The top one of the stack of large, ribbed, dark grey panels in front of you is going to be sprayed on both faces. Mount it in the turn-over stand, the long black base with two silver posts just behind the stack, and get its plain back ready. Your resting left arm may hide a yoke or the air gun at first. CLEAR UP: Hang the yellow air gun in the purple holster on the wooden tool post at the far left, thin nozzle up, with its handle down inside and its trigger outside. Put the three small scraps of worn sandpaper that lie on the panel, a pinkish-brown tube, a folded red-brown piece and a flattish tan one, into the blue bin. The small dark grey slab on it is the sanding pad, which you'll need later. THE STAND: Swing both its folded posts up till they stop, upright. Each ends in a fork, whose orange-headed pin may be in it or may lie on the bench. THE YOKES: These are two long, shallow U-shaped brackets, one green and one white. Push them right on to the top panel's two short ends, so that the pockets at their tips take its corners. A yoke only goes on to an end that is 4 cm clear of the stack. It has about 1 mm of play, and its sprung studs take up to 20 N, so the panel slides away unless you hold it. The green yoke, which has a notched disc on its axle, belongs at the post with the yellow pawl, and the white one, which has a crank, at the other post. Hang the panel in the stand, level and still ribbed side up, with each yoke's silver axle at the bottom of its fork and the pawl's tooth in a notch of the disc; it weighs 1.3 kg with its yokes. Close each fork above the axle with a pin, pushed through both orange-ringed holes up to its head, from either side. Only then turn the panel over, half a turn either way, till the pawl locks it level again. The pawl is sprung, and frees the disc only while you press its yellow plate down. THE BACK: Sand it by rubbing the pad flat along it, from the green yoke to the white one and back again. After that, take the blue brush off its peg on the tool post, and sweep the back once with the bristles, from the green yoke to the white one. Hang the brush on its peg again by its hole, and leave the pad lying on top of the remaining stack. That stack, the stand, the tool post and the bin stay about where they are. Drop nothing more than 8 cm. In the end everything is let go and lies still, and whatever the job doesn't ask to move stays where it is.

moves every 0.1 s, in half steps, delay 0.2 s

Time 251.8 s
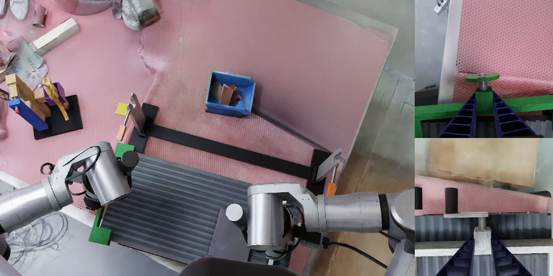C572 R550763266535593490473500404025e588670265 L430766300468594507526501597025e397682262

R488498507e492490506 L534502494500502494490
R488498507e492488508 L536504492500502492490
R488498507 L540504492500502492490
R486498505 L538504494500504492490
R484498505 L532504496500504492490e505488512
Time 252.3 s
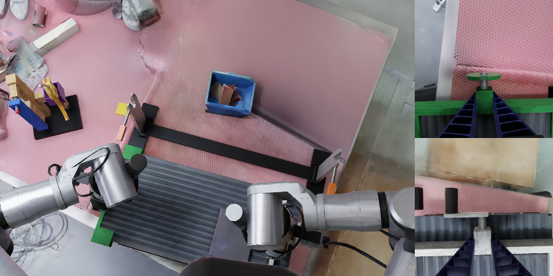C572 R550763266536593490474500404025e588669266 L432766300466594508525501597025e399682264

R484498505 L528504497500504492490e503484512
R484498505 L524504499500504492490
R484498505 L524504499500504492490
R484498505 L524502499500502492490
R484498505 L524502499500502492490
